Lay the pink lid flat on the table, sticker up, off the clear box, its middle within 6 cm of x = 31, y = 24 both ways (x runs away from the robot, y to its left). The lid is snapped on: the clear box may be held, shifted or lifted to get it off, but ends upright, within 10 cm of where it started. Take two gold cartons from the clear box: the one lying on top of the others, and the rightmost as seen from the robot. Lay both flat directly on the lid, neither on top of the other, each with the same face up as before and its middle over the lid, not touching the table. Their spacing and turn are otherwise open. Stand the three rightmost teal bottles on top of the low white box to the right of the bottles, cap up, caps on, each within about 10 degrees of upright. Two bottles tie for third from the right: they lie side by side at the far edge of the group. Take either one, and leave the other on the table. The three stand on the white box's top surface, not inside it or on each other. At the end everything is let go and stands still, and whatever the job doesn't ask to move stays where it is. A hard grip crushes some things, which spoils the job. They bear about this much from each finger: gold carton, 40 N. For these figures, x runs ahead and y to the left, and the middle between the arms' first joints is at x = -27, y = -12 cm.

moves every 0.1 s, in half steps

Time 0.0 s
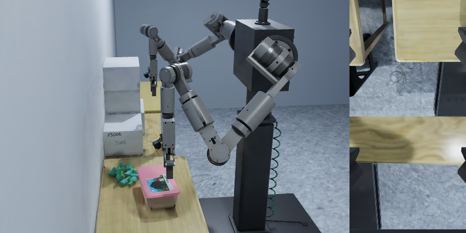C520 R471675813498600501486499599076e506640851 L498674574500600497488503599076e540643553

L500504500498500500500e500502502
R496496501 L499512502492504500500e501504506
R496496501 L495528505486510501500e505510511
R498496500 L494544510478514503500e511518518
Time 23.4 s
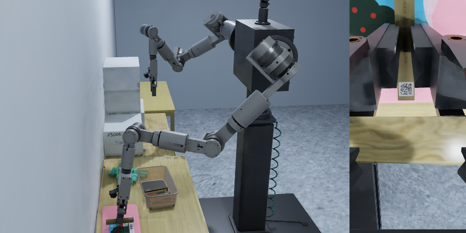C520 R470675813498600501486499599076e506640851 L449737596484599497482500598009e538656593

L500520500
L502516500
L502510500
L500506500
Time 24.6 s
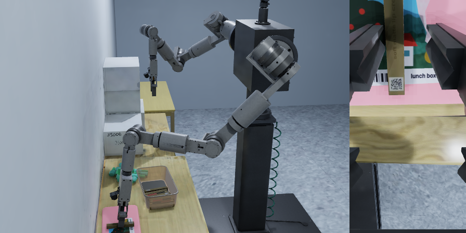C520 R470675813498600501486499599076e506640851 L450738596485599497482500598034e538656593

L500474502
L500474502
L501474504
L503474505
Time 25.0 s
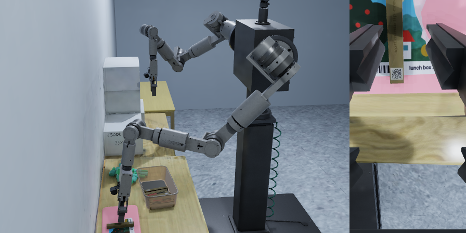C520 R470675813498600501486499599076e506640851 L450733596485599497482500598034e538656593

L504474507
L504476509
L504476509
L504476509e499498494
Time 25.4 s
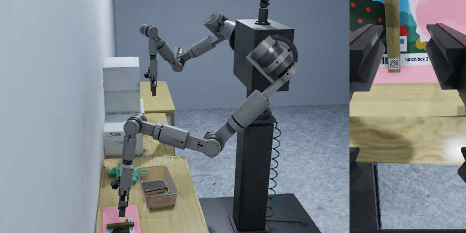C520 R470675813498600501486499599076e506640851 L451727598485599498482500598034e537655594

L505474511e496496493
L504474509
L506476509
L506476509
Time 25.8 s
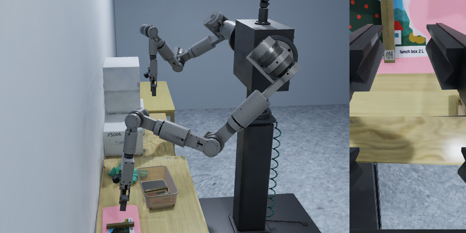C520 R470675813498600501486499599076e506640851 L452722600485599497482500598034e537655593

L504480507
L502484508
L501490504
hold
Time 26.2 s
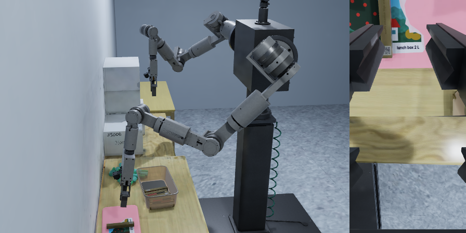C520 R470675813498600501486499599076e506640851 L453720601485599498482500598034e537655594

hold
hold
L502502510e499500504
L509504537500498498500e501502514
L520508573500494498500e505502530
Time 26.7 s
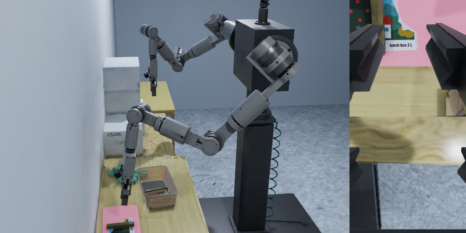C520 R470675813498600501486499599076e506640851 L454720606485599497480500598034e537655596

L530510604500492498500e510506541
L542512626500492498500e513504550
L552510640500492498500e514504556
L559508646500492500500e517502560
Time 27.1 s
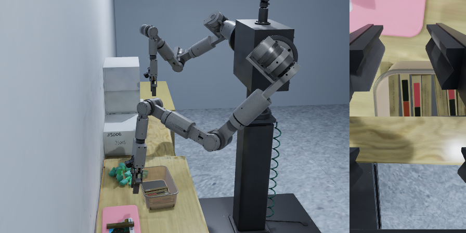C520 R470675813498600501486499599076e506640851 L463722633487599495472501596034e539656607

L562504641500494500500e519502559
L563502628500494500500e518500555
L556498610500494502500e516498548
L548498583500496502500e515500535
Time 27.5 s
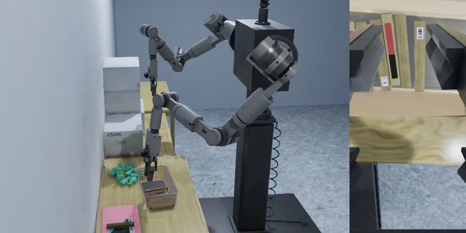C520 R470675813498600501486499599076e506640851 L475722658486599495467500594034e542656617

L529498548e509500520
L511500518e504500507
hold
hold
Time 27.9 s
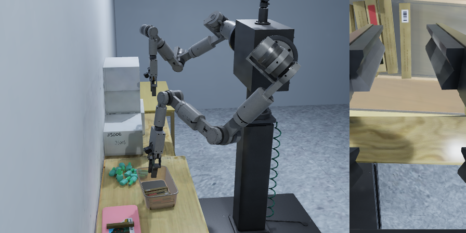C520 R470675813498600501486499599076e506640851 L477721662486599495467500595034e543655619

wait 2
L500504502e499500494
L500520508500500502500e490498478
L505540513e482496459
L516556506e480496452
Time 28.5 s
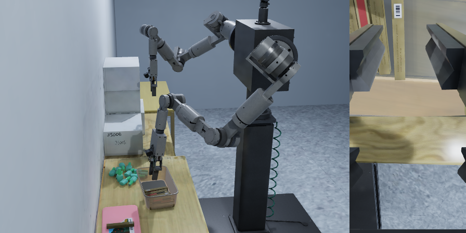C520 R470675813498600501486499599076e506640851 L478727665485599496467499594034e541655615

L522560497e484496452
L521544493500500498500e490496468
L509520494e495498487
L501504498
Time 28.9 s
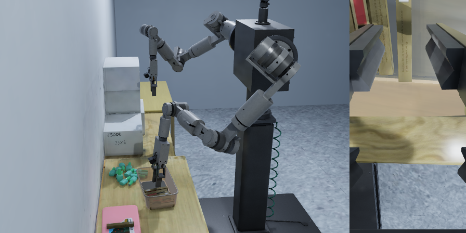C520 R470675813498600501486499599076e506640851 L482734664486599495467500594034e539654609

hold
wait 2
L495506503
L489512507
L486516510
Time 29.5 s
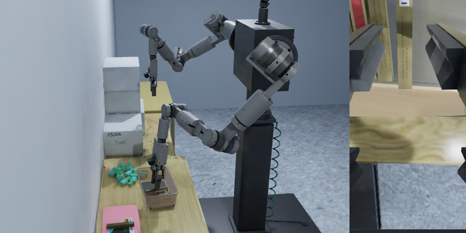C520 R470675813498600501486499599076e506640851 L480736664486599495466500594034e538654609

L484516512
L486516512e479482505
L488514511e476482502
L490508509
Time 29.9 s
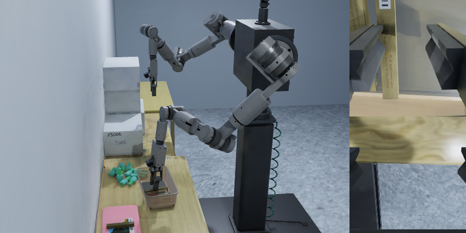C520 R470675813498600501486499599076e506640851 L478740667486599495467500594034e535651611

L494506510
L495504514
L494502518
L494502518e480482509
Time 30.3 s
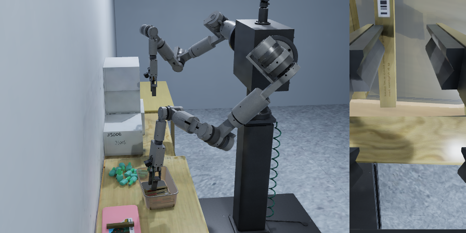C520 R470675813498600501486499599076e506640851 L477740669486599495466500594034e534650614

L494502518e477480508
L494500516
L494498516
L497492511
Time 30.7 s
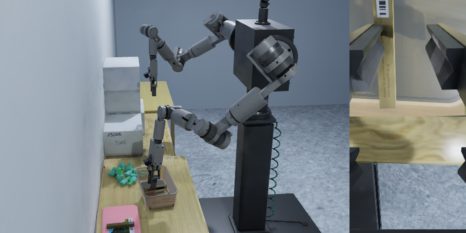C520 R470675813498600501486499599076e506640851 L475740672486599495466500594034e531647615

L500486506
L503488497e484490487
L506494492e485490481
L505496488
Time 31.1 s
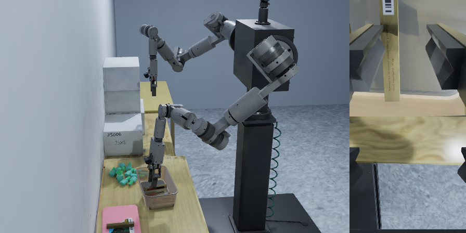C520 R470675813498600501486499599076e506640851 L476738672486599495466500594034e529646613

L506496492
L504496493
L504498493
L505498495e491494488
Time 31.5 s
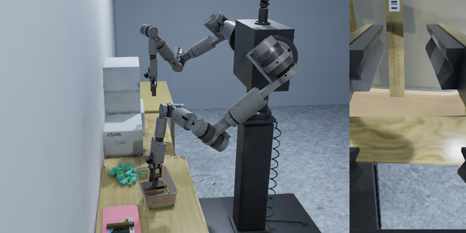C520 R470675813498600501486499599076e506640851 L478738671486599495466500594034e529646611

L505498495e489492488
L504498493
L503498495
L503498497
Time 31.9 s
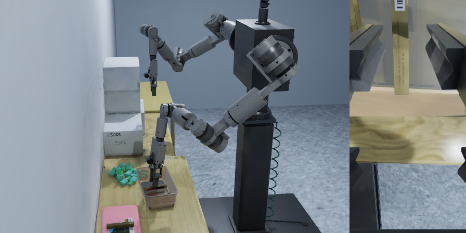C520 R470675813498600501486499599076e506640851 L478737670486599495467499594034e528646609

L503498495
L503498495
L503498497e490492494
L503498497e490490494
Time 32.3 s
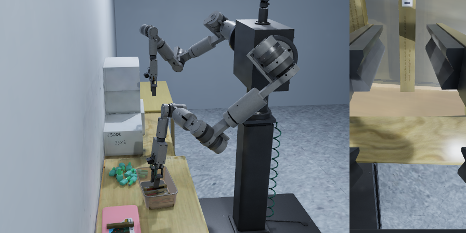C520 R470675813498600501486499599076e506640851 L479737669486599495466500594034e528646608

L501498496
L501498498
L501498498
L503498495
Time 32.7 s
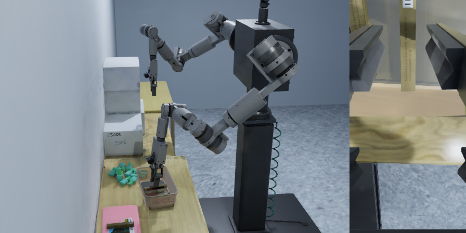C520 R470675813498600501486499599076e506640851 L479736669486599495467500594034e527645607

L503498495
L503498497
hold
Le494492500
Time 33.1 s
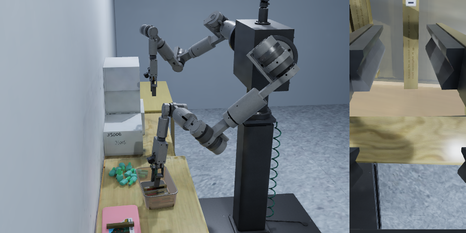C520 R470675813498600501486499599076e506640851 L480736668486599495466500594034e527645606

Le492492500
hold
hold
hold
L500504502500500500495
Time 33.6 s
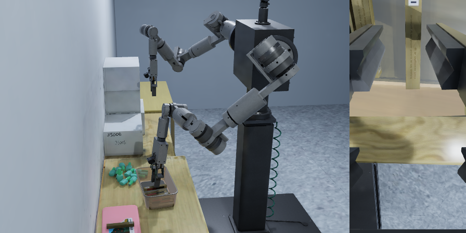C520 R470675813498600501486499599076e506640851 L480736668486599495466500594034e527645606

L499508504500500500495
L500512508500500500493
L500514508
L500516508
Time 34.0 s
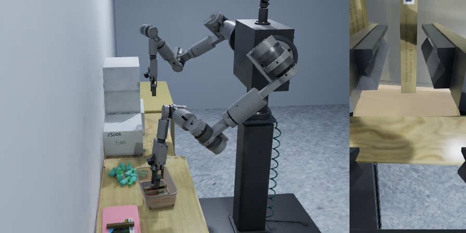C520 R470675813498600501486499599076e506640851 L480739669486599495466500594027e527645607

L501516506500502500500
L501516504
L501514504
L500510502500500500495
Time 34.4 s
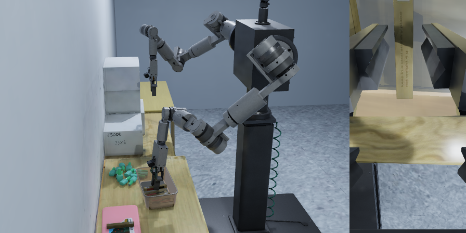C520 R470675813498600501486499599076e506640851 L480742670486599495467500594027e527645608

L500506500500500500495e492492500
L500504500500500500493e489490499
L498500500500500500493
L500500500500500500495
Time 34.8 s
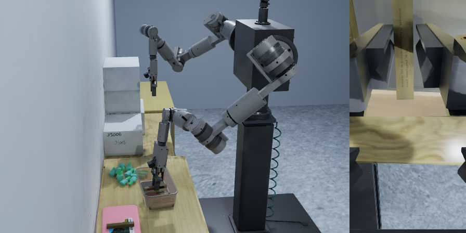C520 R470675813498600501486499599076e506640851 L480743670486599495467500595016e527644608

L500500500500500500493
L500500500500500500494
L500498500500500500495
L500492500500500500495
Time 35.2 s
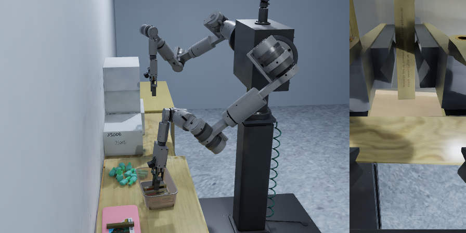C520 R470675813498600501486499599076e506640851 L480742670486599495467500595014e527644608

L500486500500500500495
L498480500500500500495
L500474500500500500506
L500472500
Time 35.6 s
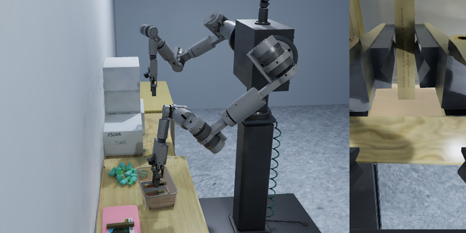C520 R470675813498600501486499599076e506640851 L480738670486599495468500595014e525643607

L500472498
L499474496
L501474496
L500472494
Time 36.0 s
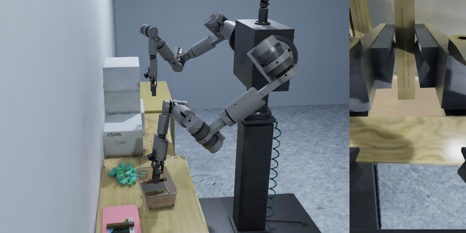C520 R470675813498600501486499599076e506640851 L480732669486599495468500595014e524642606

L500472494e487486489
L500474494
L500474494
L502474493
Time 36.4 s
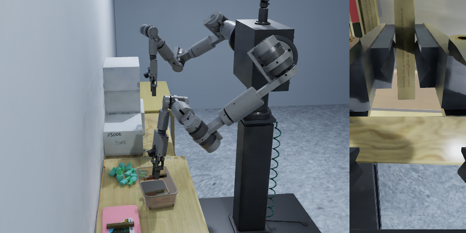C520 R470675813498600501486499599076e506640851 L480727668486599495468500595014e522640603

L500472494
L500472494
L500472494
L500478494
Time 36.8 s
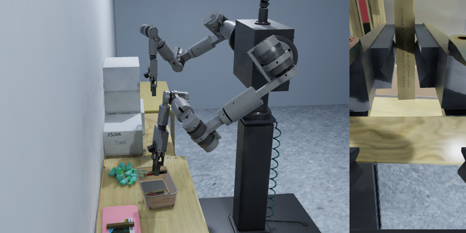C520 R470675813498600501486499599076e506640851 L481721667486599495468500595014e521639602

L501482496
L501490498
hold
hold
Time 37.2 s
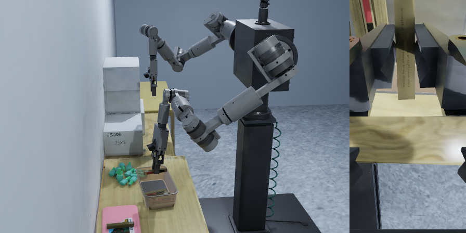C520 R470675813498600501486499599076e506640851 L481720666486599495468500595014e520638601

hold
L493500498e500500500
L478498493502502501500e503504497
L457496486503504503500e506508490
L440496474505504503500e509510487
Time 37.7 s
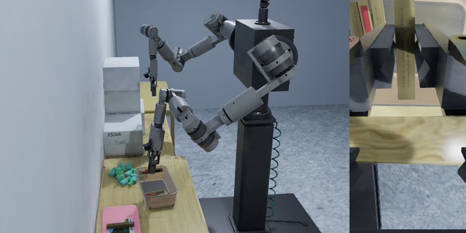C520 R470675813498600501486499599076e506640851 L474719664484599497470498595014e521639600

L426498459505504503500e512514483
L419502440505502505500e516518480
L419508423503504503500e519520477
L425518405500504502500e519522477
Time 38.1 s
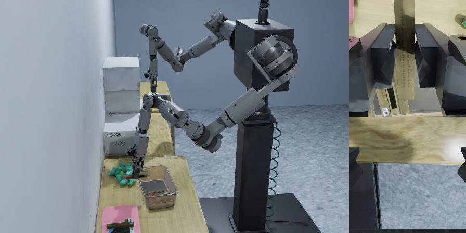C520 R470675813498600501486499599076e506640851 L457719651482598501474494596014e524643596

L436526394499504502500e521522476
L450534385498504500500e523524476
L464540381498506499500e524522480
L478544386495506497500e520518483
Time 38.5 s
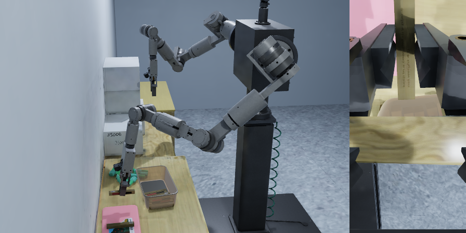C520 R470675813498600501486499599076e506640851 L447727627482598500479496598014e529647591

L493544397495504495500e517516485
L501538415497504495500e514512488
L505532437497504497500e510510491
L503520464e507506496
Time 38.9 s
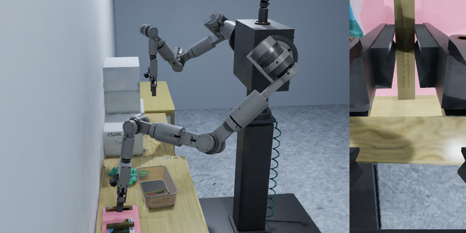C520 R470675813498600501486499599076e506640851 L447734611484599498482499598014e532650588

L503508487e500500500
hold
hold
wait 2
L500508500
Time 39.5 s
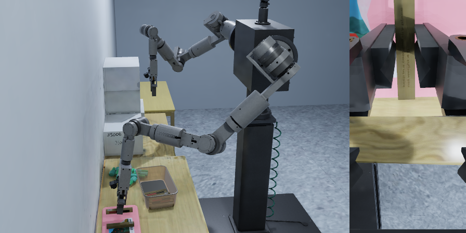C520 R470675813498600501486499599076e506640851 L447735610484599498482500598014e532650588

L498514500
L500518500
L500522500
L500520502
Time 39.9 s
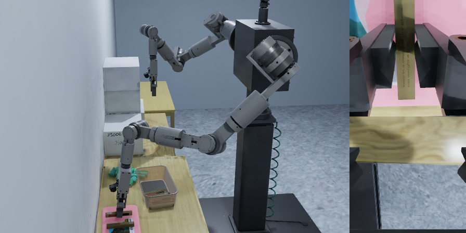C520 R470675813498600501486499599076e506640851 L447738609484599498482499598014e532651588

L500514502
L500510500
L500508500
L500504500500500498521
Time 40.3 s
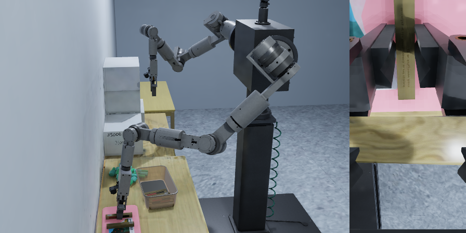C520 R470675813498600501486499599076e506640851 L447741609484599497482500598016e533651589

L500500500500500498521
L500498500500500500517
hold
L500492500
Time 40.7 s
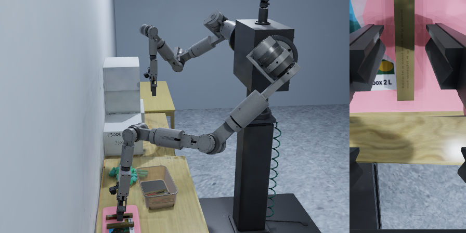C520 R470675813498600501486499599076e506640851 L447741609485599497482500598034e532650589

L500484500
L500478500
L500474500
L500472500
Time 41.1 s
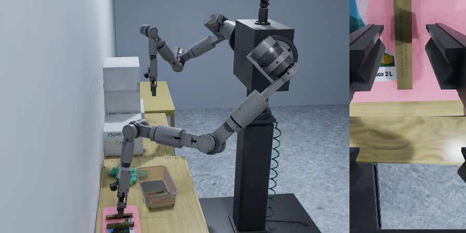C520 R470675813498600501486499599076e506640851 L448736609485599497483501599034e532650589

L502472500
L504472501
L504472501
L504474501
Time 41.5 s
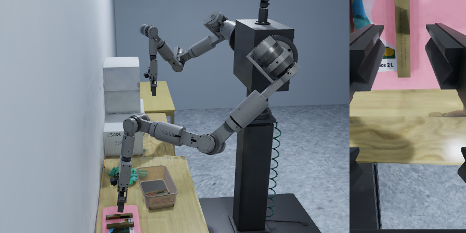C520 R470675813498600501486499599076e506640851 L448730610485599497483500599034e532650588

L506474500
L506472500
L506472500
L506472500
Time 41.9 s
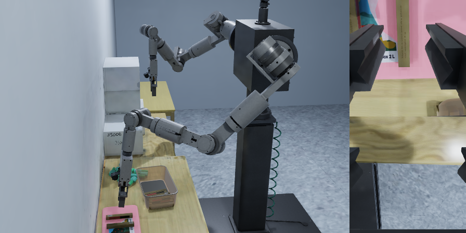C520 R470675813498600501486499599076e506640851 L449725610485599497483500599034e532650587

L506474500
L504474501
L506472500
L504476501
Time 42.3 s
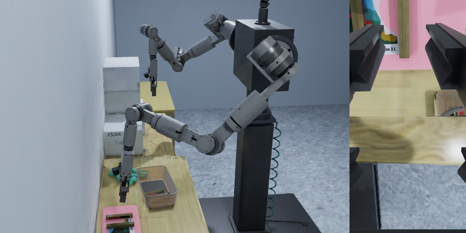C520 R470675813498600501486499599076e506640851 L451719610485599497483500599034e532650586

L504482501
L502490500
L500496500
hold
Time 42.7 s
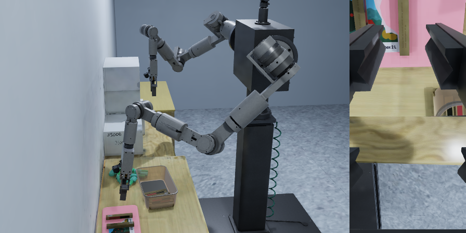C520 R470675813498600501486499599076e505640850 L451718610485599497483500599034e531649586

hold
R491502488499500502500e497500497
R467504451492500508500e490500486
R439504406485502516500e483498471
R421502367479502522500e474498461
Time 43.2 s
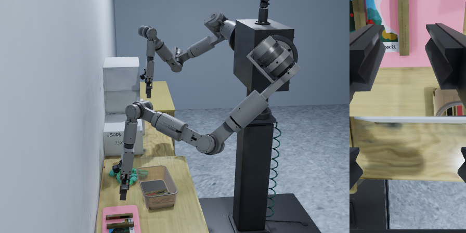C520 R461675799489599494487505599076e503640847 L451718610485599497483500598034e531649586

R417494343475500525500e472496455
R426486335473500523500e470492454
R439480346474498519500e473490457
R456480375479498514500e477492467
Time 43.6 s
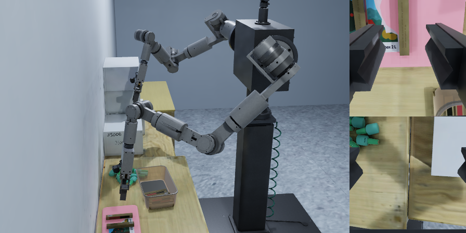C520 R447673767475594476485521597076e498639839 L451718610485599497483500598034e531649586

R474484422486500510500e486494479
R490492469495500503500e496498491
R499498494
hold
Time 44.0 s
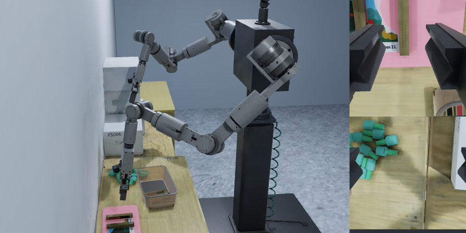C520 R445671760472592471484525596076e496638836 L451718610485599497483500598034e531649586

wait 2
R497502497498504500500e501502498
R487508489495512497500e503508487
R474516478490526494500e505514472
R465524468487538491500e508520459
